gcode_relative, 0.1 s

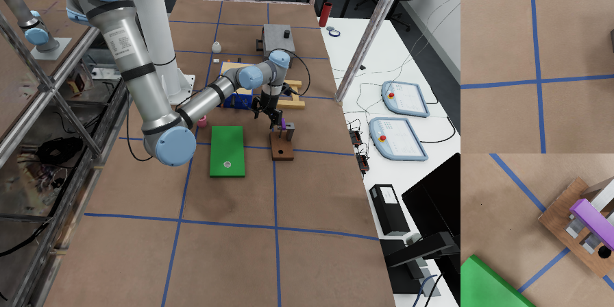R 533 -383 161, -6 -13 -99, 74 -67 4, 88. L 514 795 249, 12 -2 -99, -9 -100 1, 88. Camera 421 -1147 986, -3 58 -82, 100 6 1

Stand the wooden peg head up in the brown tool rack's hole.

T1 G91 G1 X-12.0 Y28.3 Z0.6 A0.4 B0.0 C3.0 S87.6
